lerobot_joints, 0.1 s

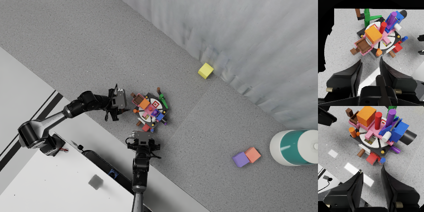R joints 36 84 -63 2 40 4, 309 -72 88, 47 33 -82, 57 -82 0, 38. L joints -20 93 -80 -18 51 28, 365 93 120, 42 -40 -82, -69 -73 0, 39. Camera 274 -165 1503, 13 9 -99, 61 -79 1
{"right_j1.pos": 35.5, "right_j2.pos": 84.3, "right_j3.pos": -62.9, "right_j4.pos": 1.6, "right_j5.pos": 40.3, "right_j6.pos": 3.8, "right_grip.pos": 39, "left_j1.pos": -19.7, "left_j2.pos": 93.0, "left_j3.pos": -79.6, "left_j4.pos": -18.1, "left_j5.pos": 51.2, "left_j6.pos": 27.6, "left_grip.pos": 40}

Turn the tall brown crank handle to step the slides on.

{"done": true}
